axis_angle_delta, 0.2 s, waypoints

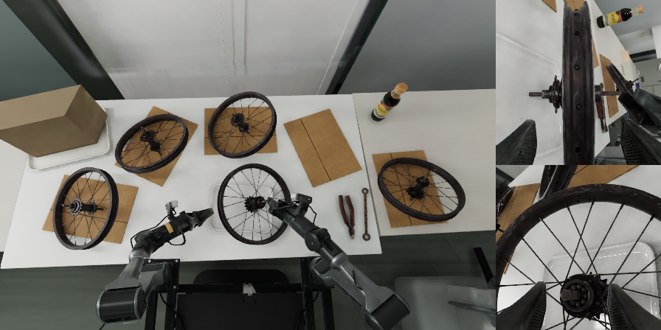R 228 -131 175, 66 49 -57, -2 -75 -66, 44. L 199 119 166, 47 -82 -32, -12 -42 90, 61. Camera 0 -10 1193, 34 -2 -94, -3 -100 1

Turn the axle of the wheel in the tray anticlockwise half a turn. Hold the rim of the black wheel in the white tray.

right position: 0.4 -0.2 0.2; rotation: 0.45 0.72 -0.53 12.5; gripper: 4.4
left position: 0.0 0.0 0.0; rotation: 0.03 0.33 -0.94 0.1; gripper: 6.2
